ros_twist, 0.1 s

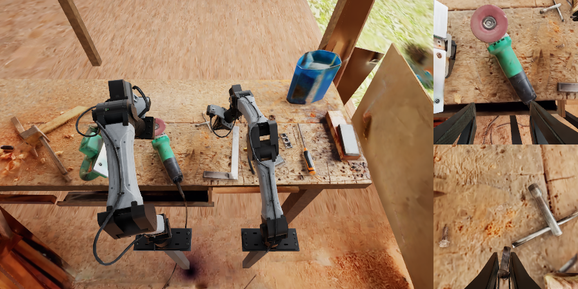R 491 9 56, 0 64 -77, 100 -3 -2, 12. L 278 243 300, 45 1 -89, -1 -100 -1, 51. Camera -184 4 918, 56 0 -83, 0 -100 1

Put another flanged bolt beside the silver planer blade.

right_twist: {linear: {x: -0.029, y: -0.262, z: 0.018}, angular: {x: -0.02, y: 0.02, z: 0.03}}
right_gripper: {position: 0.000}
left_twist: {linear: {x: 0.000, y: 0.000, z: 0.000}, angular: {x: 0.00, y: 0.00, z: 0.00}}
left_gripper: {position: 0.051}
